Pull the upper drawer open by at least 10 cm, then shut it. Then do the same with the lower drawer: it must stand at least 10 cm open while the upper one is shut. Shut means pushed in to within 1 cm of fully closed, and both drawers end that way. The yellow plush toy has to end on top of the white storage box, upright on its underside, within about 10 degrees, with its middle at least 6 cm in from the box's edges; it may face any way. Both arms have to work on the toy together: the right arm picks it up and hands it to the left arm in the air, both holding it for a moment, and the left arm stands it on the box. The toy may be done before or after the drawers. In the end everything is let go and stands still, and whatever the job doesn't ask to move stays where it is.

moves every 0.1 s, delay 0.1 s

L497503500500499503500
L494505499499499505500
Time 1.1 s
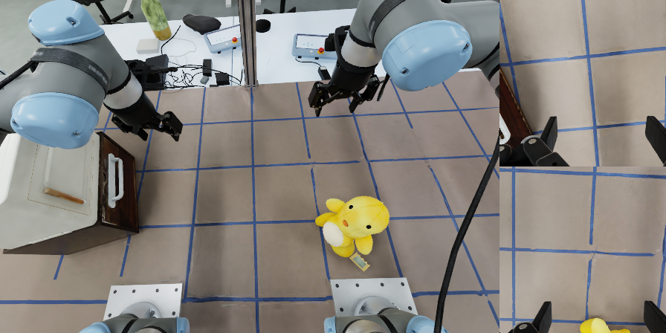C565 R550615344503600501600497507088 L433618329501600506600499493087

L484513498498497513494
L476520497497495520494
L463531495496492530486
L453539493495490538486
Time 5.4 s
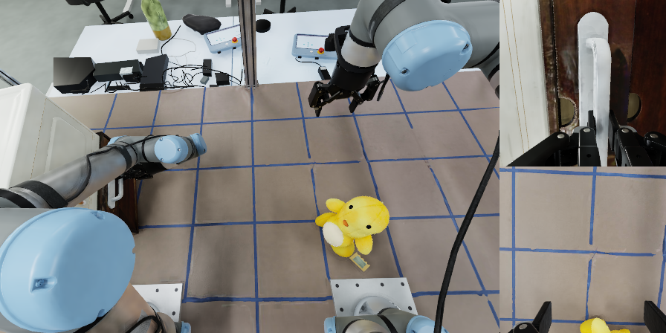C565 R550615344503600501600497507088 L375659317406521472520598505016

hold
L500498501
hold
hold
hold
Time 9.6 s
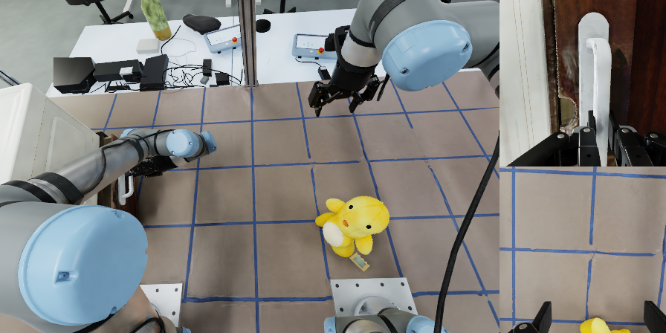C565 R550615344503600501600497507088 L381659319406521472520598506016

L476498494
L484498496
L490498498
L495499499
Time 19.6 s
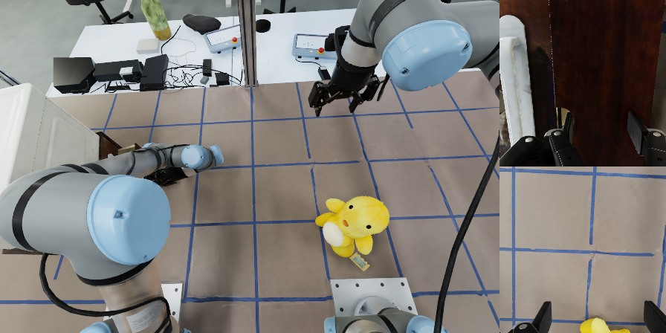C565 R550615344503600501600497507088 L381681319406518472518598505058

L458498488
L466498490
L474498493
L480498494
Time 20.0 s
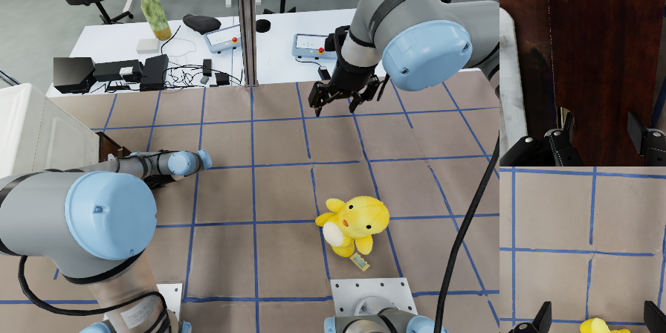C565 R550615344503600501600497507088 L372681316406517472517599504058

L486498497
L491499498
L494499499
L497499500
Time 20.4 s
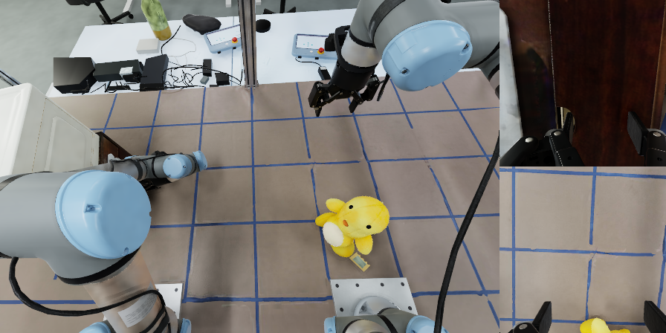C565 R550615344503600501600497507088 L369681315406517472516599504058

L498498500
L498498500
L499498500
hold
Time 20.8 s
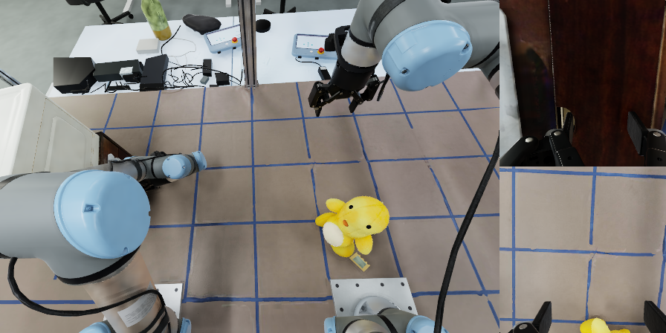C565 R550615344503600501600497507088 L368681315406517472516599504058

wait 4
L505499502
L509497503
L522492507501499500500
L535488510
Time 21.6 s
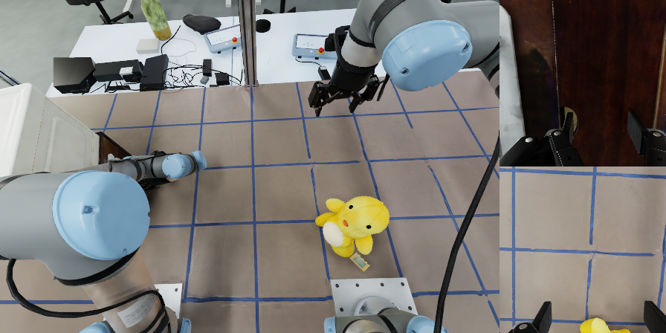C565 R550615344503600501600497507088 L369680315406517472516599504058

L550482514503495497500
L561477517505492494500
L564468517508486490500
L564461517511482486500
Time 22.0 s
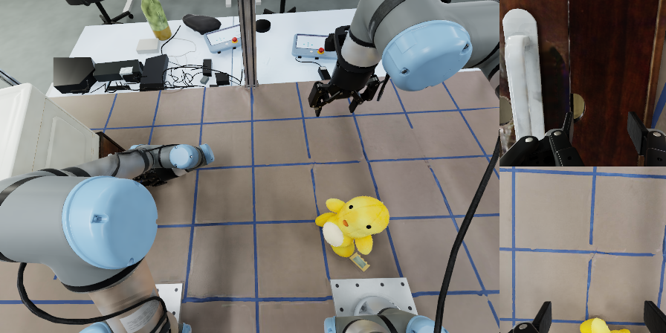C565 R550615344503600501600497507088 L381676319407521468519598508058

L557450514516474480510
L551442512520469475510
L546434510522464471517
L542429510524461468517
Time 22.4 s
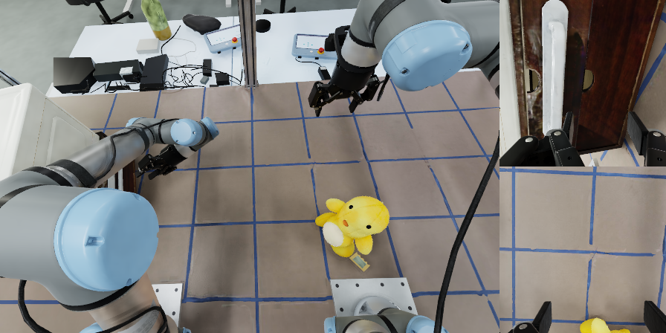C565 R550615344503600501600497507088 L393666322419537455529593523062

L543426508525460467516
L545424507526459467514
R501504497498499499500 L550424504526459467514
R501507493497497499500 L554423502526458467513
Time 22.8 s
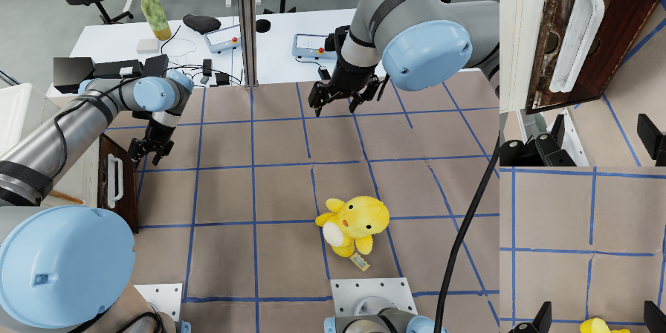C565 R550615344503600501600497507088 L404646323455569443539573556080

R503518483492493497500 L561424498526458467507
R504529474488490496500 L566424495526458467506
R506544461482485494500 L571426491526459468500
R507555451477481492500 L575428488525461468500
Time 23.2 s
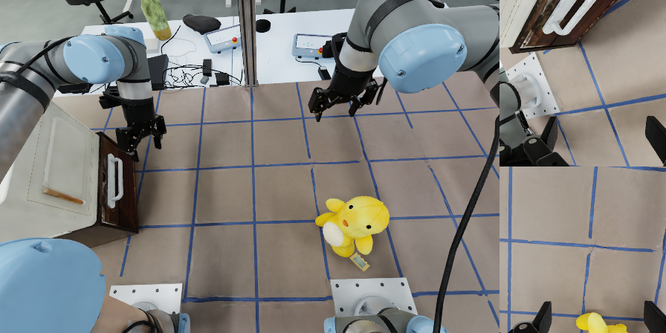C565 R551620339506600494599495513088 L419628322495587451531547582087

R509564442473477491500 L578431485524462469500
R510570436470475490500 L579433483523463470500
R510572434469474490500 L579435482523464471500
R511573433468474490500 L579436482522464471500
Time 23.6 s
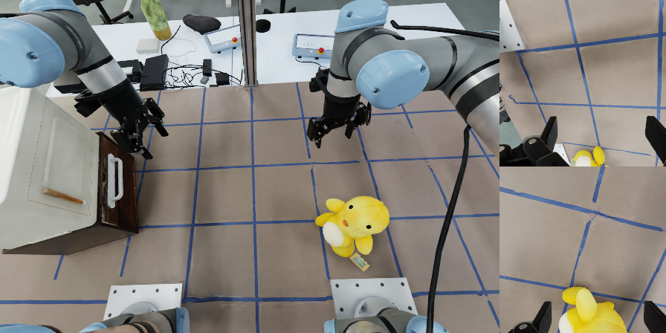C565 R553635326517595474594493533088 L438612319531592474511523597087

R510568437470476490500 L573441483520467473500
R510562442472477491500 L567445484519470475500
R508552451477481492500 L556453486516475479500
R507544458480483493500 L548460488513479482500
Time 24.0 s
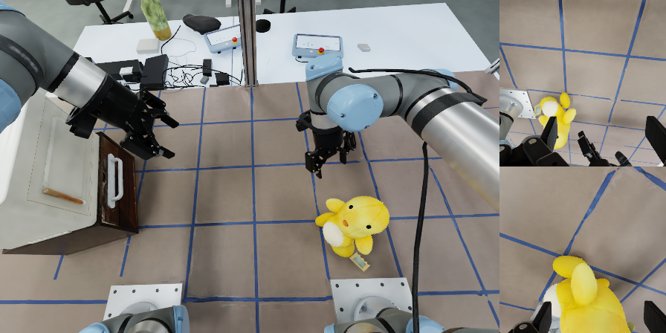C565 R556651311531585457585496553088 L455598315553585502487506599087

R505533468485487495500 L536470490510484487500
R504525476489491496500 L527478493507488490500
R503516485493494498500 L518486495504493494500
R502510491496497499500 L511492497502496496500
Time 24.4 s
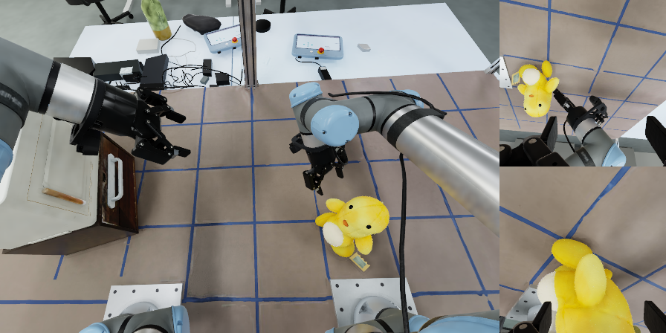C565 R557658304538578451579499561088 L462592313560579515475501597087

R501505495498498499500 L506496498501498498500
R500503498 L503498499
R500502499
hold
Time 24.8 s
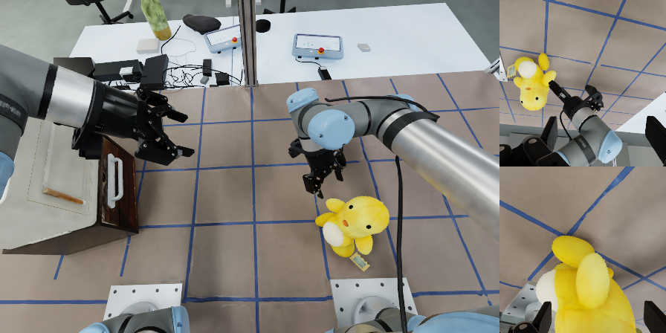C565 R557660303540577450578500562088 L464590312561577517473500596087

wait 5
R502504497
R504508495
R510519488
R515528483
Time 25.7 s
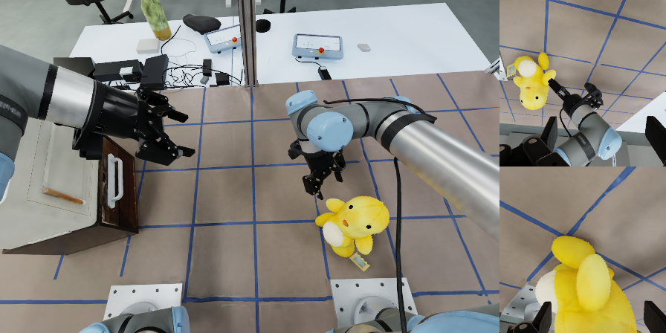C565 R558662302541576450578500563088 L465590312562577518473500596087

R517533479
R518535478
R515530481500501500460
R513524485500501500460
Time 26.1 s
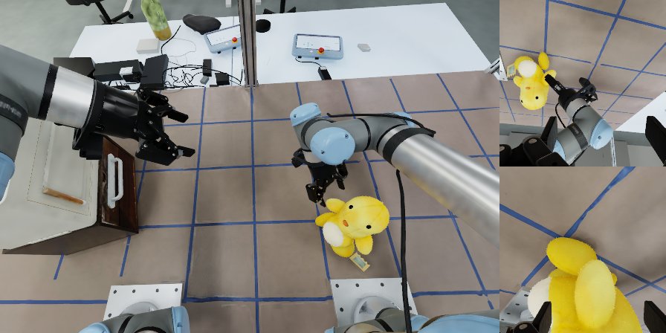C565 R561670297541576450578500563088 L465590312562577517473500596087

R509515490500501500460
R505509494
R503504497500500501460
R502501499500500501460
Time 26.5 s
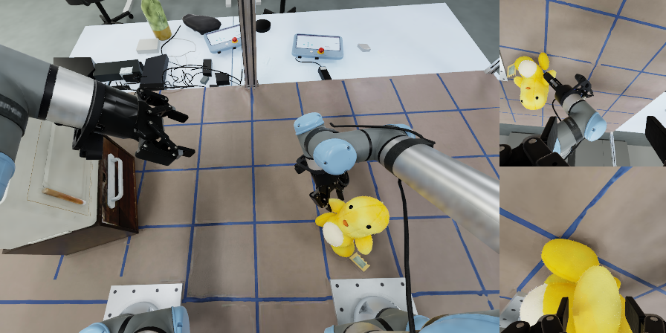C565 R563674294540576450578500562048 L465590312562577517473500596087

R501500500500500500460
R500499500500500500460
R500499500500500500461
R500499500500500500461
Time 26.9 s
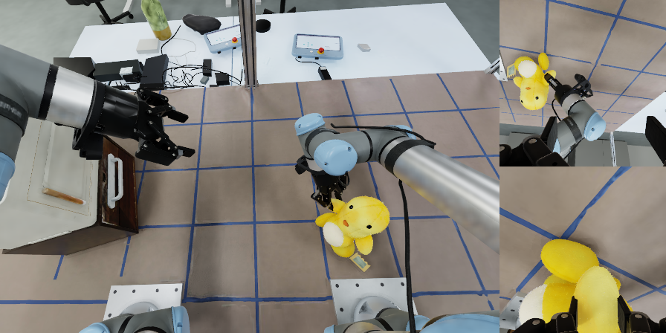C565 R564674294540576450578500562039 L465590312562577517473500596087

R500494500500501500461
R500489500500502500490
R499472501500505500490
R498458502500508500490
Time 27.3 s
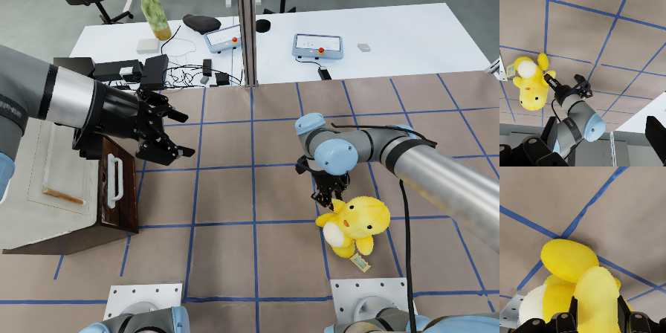C565 R564672294540576449579500561039 L465590312562577517473500596087

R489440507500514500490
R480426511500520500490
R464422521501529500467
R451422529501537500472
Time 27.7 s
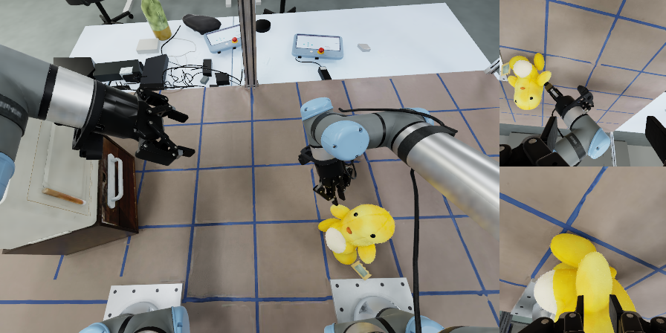C565 R561658296533576444586500551022 L465590312562577517473500596087

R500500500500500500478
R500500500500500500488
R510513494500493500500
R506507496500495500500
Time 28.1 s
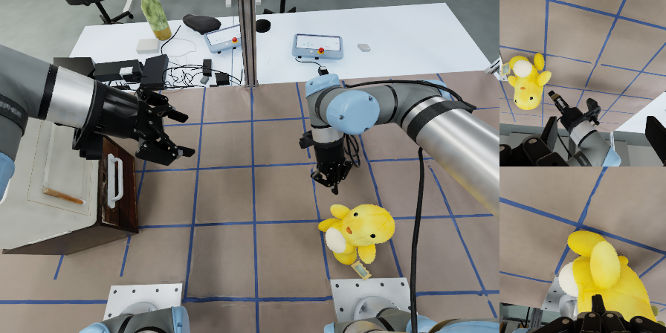C565 R557652298527577442590500543000 L465590312562577517473500596087

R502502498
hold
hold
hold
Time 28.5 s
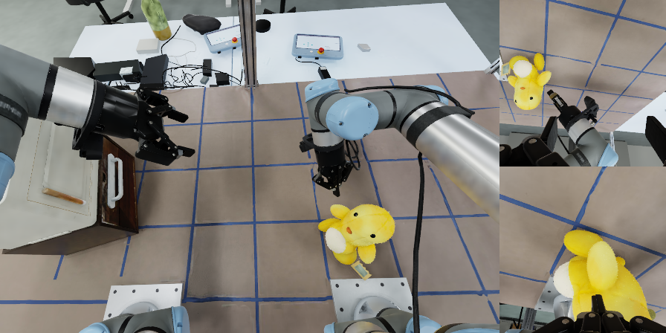C565 R558653298528577443590500544000 L465590312562577517473500596087

hold
R502505500500498500523
R504509500500495500523
R508518499500490500540
R510526499500486500540
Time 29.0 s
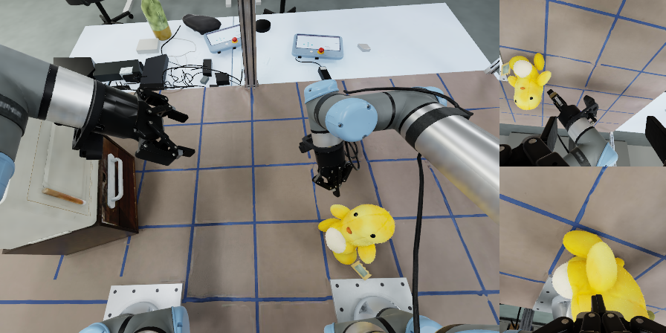C565 R558654298530577443588500547015 L465590312562577517473500596087

R510526499500487500540
R509524499499488500540
R506517499499492500540
R504511500499495500540
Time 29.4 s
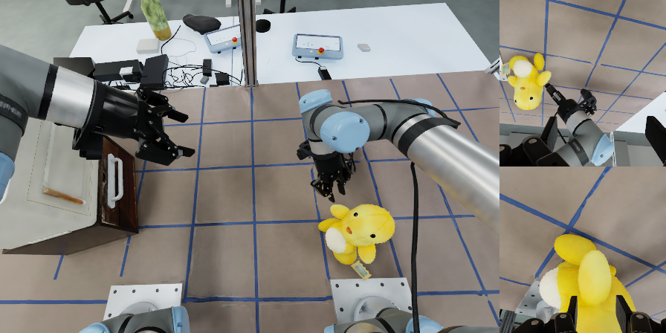C565 R561660297536577447583500556054 L465590312562577517473500596087

R502506500500497500534
R501504500500499500524
R501502500500500500511
R501501500500500500507
